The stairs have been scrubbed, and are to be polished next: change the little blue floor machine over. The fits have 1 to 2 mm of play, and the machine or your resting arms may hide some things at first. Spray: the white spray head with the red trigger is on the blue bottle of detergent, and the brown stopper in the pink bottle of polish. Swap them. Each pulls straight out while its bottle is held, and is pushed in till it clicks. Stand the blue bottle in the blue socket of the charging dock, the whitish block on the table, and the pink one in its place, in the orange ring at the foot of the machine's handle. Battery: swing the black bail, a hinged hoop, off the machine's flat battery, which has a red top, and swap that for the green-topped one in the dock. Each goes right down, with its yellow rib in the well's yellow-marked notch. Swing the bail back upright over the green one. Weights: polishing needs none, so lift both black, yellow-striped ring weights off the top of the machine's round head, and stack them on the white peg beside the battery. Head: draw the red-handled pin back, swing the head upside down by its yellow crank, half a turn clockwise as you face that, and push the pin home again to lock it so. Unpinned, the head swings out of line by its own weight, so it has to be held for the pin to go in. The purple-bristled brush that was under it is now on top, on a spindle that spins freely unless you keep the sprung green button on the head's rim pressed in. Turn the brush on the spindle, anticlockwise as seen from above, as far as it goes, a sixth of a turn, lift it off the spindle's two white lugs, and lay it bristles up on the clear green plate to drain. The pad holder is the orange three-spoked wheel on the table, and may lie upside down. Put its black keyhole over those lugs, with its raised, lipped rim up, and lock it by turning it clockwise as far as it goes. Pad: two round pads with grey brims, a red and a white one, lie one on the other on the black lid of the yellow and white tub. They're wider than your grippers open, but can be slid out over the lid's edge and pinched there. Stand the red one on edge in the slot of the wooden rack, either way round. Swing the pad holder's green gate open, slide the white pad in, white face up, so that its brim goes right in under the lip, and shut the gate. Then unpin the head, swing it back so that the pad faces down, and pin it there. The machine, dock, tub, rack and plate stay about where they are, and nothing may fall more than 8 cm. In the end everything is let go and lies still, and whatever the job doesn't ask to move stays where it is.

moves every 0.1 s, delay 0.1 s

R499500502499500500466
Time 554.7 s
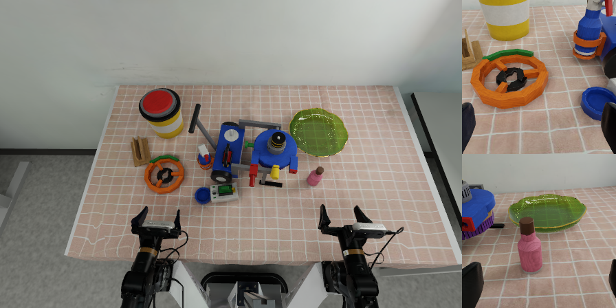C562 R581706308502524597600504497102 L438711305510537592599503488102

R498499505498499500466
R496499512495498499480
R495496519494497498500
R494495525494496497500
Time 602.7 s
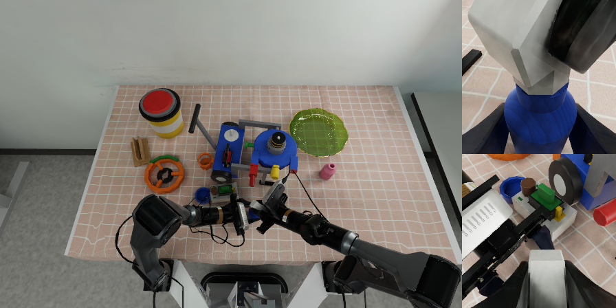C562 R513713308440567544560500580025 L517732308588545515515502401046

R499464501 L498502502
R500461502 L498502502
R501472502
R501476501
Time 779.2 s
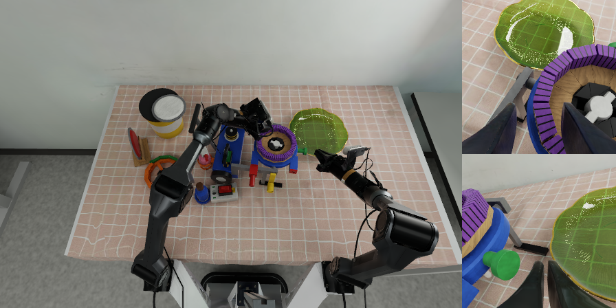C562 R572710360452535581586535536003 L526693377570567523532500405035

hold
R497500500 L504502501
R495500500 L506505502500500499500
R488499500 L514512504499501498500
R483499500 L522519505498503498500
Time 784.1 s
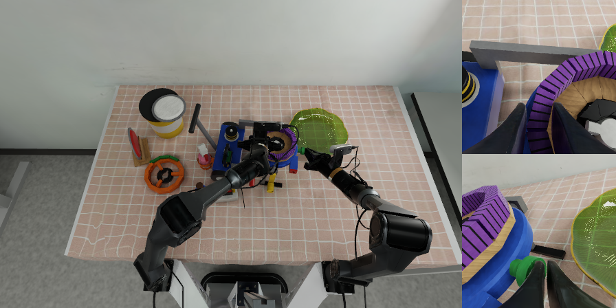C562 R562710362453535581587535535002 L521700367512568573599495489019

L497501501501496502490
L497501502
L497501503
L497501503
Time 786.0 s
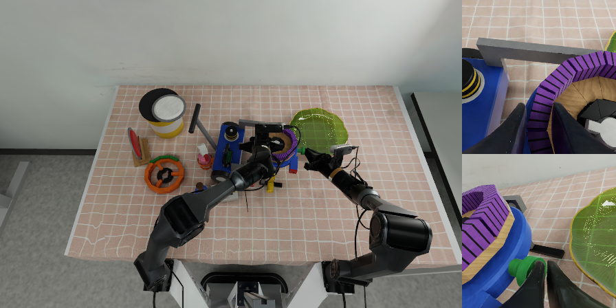C562 R562711361453536581587535535002 L521700367507567574600497492019

L500496500503505504490
L500497500502504503490
L499497500501503502490
L500497500501503502490
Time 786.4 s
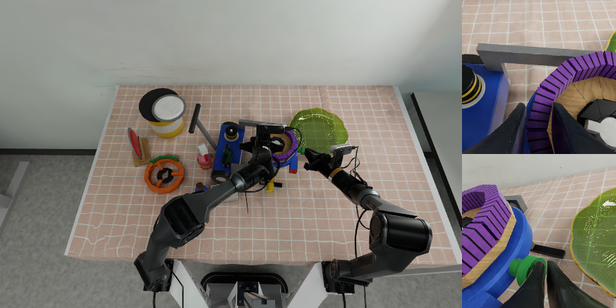C562 R562711361453536581587535535002 L521699367507565576600500491019

L500497500501503502490
L499497500501503502490
L500496500501503502490
L499494499
L499489499
L499484499
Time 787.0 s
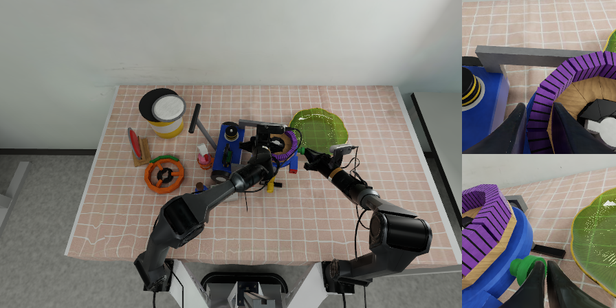C562 R561711361453536581587535535002 L521699367508564576599501489019

L499481499
L498480498
L498483498
L498486498
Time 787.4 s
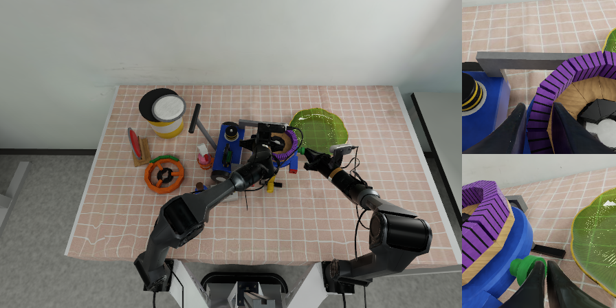C562 R561711361453536581587535535002 L521697367508565576599503487019

L498487498
L498487498
L498487498
L498489498
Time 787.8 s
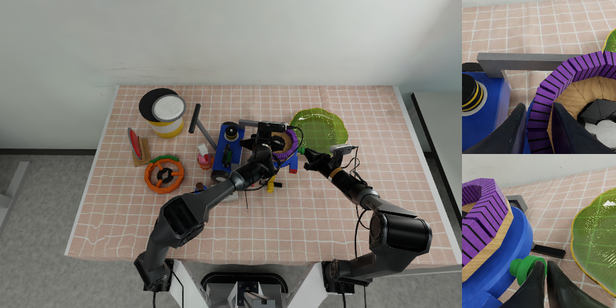C562 R561711361453536581587535535002 L521696367508565576599503487019

L499492498
L499495499
L500497499
hold
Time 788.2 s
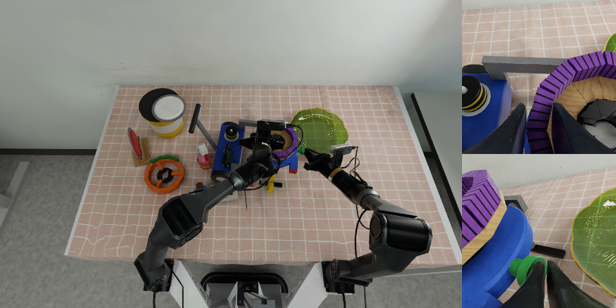C562 R561711361453536581587535535002 L521694367508564576599502488019

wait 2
R503499500 L500496500
R506500500 L500492500
R514500499 L501485501500501500490
R523500498 L501480502500503499490
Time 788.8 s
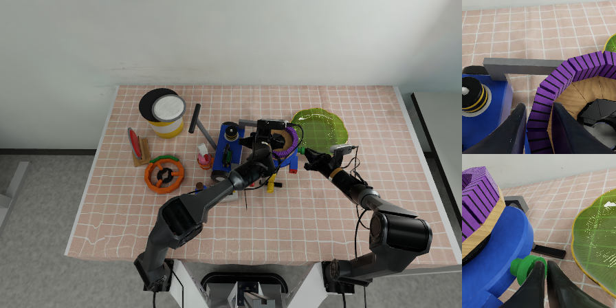C562 R561710361452535580587534536002 L521692367508564576599502488019

R531500500500502498500 L503484505501510500490
R535500504500504497500 L505491507501516500490
R537496513502509492500 L507496510501521501490
R543493522503515488500 L510501510501523501490
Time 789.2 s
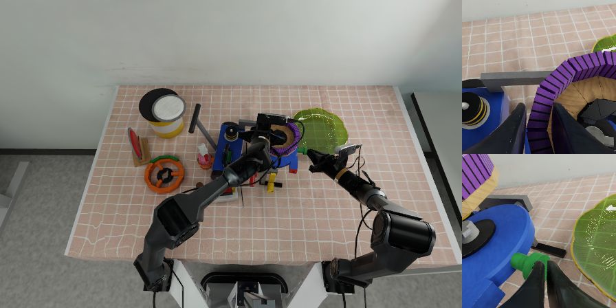C562 R565708360449533579585531542002 L522686369519564574597502474019

R545489527503519484500 L511504509501523501490
R547483530504522481500 L511503508501522500490
R547478528503523481531 L510502507501520500490
R547475525503524481531 L509501507501519500490
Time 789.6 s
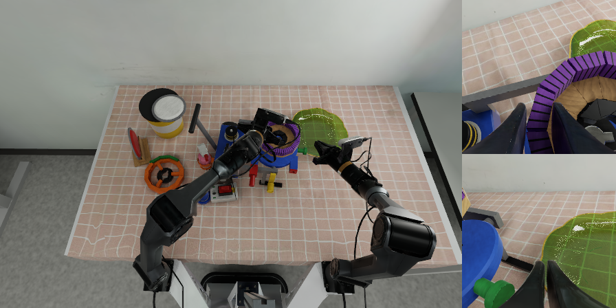C562 R572704367463536586593515534009 L523687372533565568589503454019

R545471519500525482518 L509500507501517499490
R543468515498525483500 L509498508501517499490
R537468506494523486500 L510498509502516498490
R530469498491521489500 L510501509502517499490
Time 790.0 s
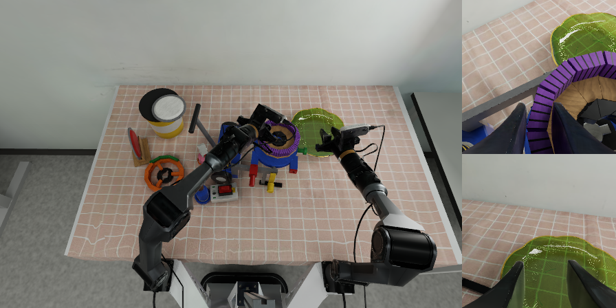C562 R579694375487537592598494516033 L525686373546566560577503437019

R518473487487517493500 L510504510501518499490
R508476480485514496500 L510505510500519500490
R496484476482507499500 L508506508500516500490
R486491475481502502500 L507506506499513500490
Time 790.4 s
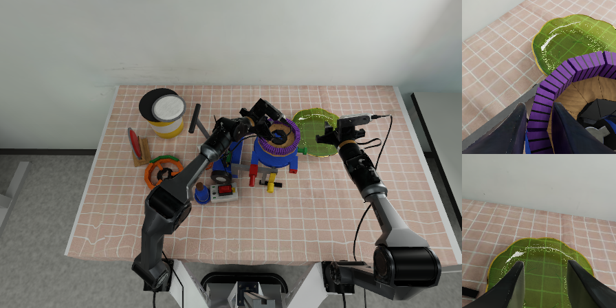C562 R579683373501545589599485506033 L528686376558564550563504422019

R488498479483500503500 L505506504499509499490
R483503483484497503500 L503506503499505499490
R478504487484495504500 L502507503
R478505489485494504500 L502507503
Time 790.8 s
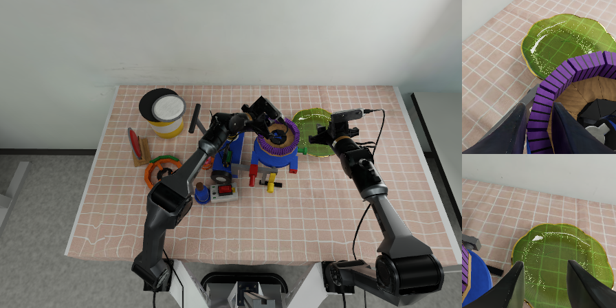C562 R568679367494558581598488515033 L529685377563564544554505416019

R477510492485494504500 L502506502
R479514495485495503500 L502506502
R482514496486495502500 L501505502
R487513496488496502500 L501503502
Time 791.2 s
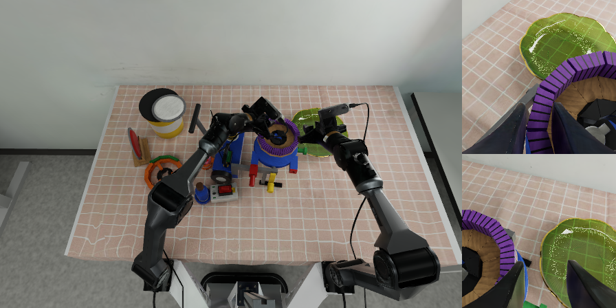C562 R558680367486565575596492525033 L529687377563564543554504416019

R492511496490498502500
R499509496491500502500
R501508496492500502500
R501508496492500502500
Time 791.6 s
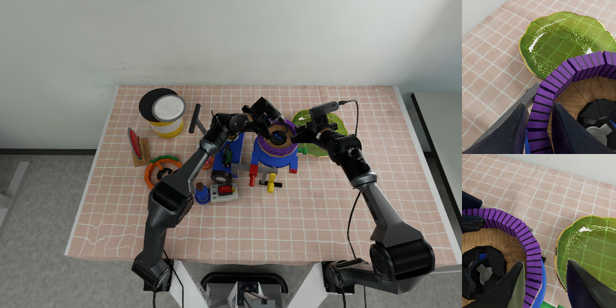C562 R552681367481569570595494531033 L529687377563565543554503416019

R500509496492500502500
R500509495492500502500
R500508495492500502500
R500508496492500501500
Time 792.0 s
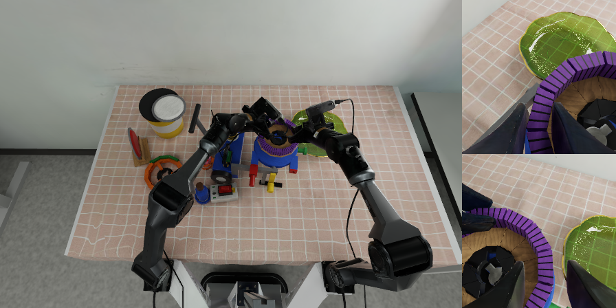C562 R549681367478570568594496534033 L529687377563565543554503416019

R503507496493501501500
R506507496493502501500
R509507496494502501500
R509507496494502501500
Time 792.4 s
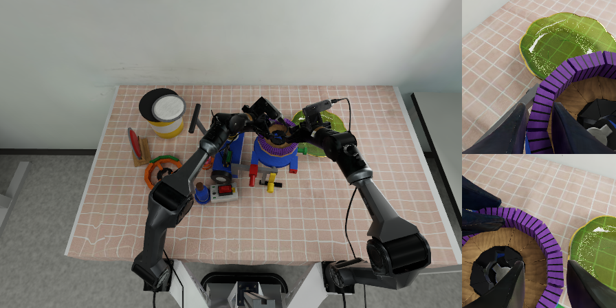C562 R547682366477571567593496536033 L529687377563564543554503416019

R509507496494502501500
R510507496494503501500
R509506497495503501500
R507503499497502501500
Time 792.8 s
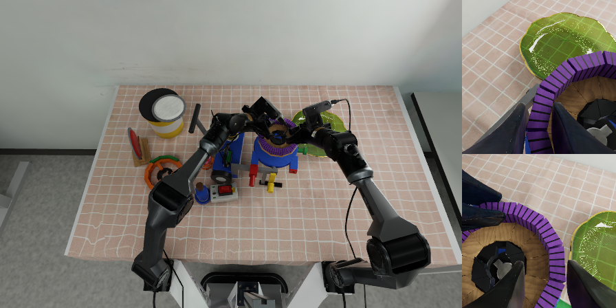C562 R548683365477573565593498536033 L529687377563564543554503416019

R504501500
hold
hold
hold
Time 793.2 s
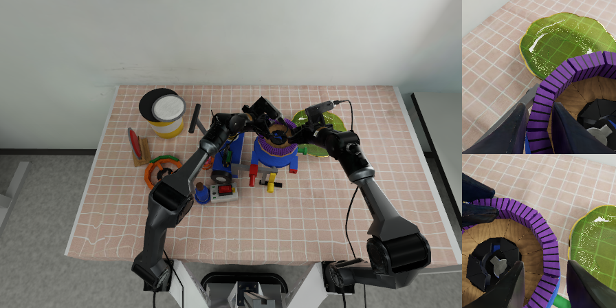C562 R549683365477574563594500534033 L529687377563564543554503416019

hold
R500502501
R500503503
R499507507
R498509511501501500500
R498506510
R498505510
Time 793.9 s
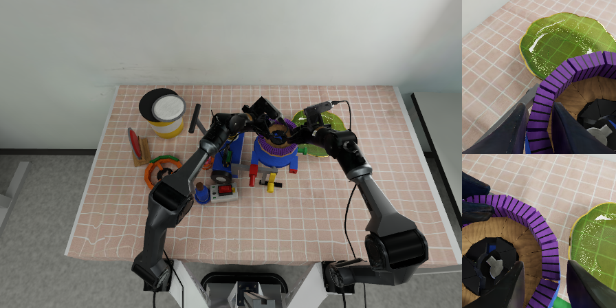C562 R549686367477575562594500535033 L529687377563564543554503416019

R497504510
R497504510502502500500
R497504509
R497502508
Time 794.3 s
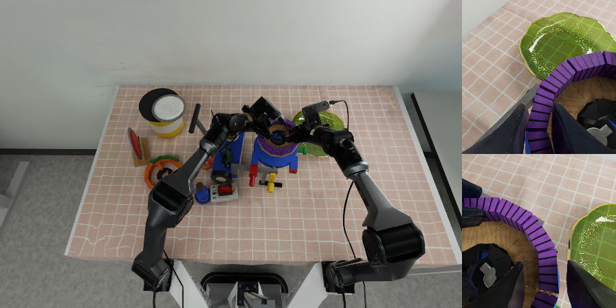C562 R549689369478575563594500533033 L529687377563564543554503416019

R497502508
R496502508
R497500506
R497499504
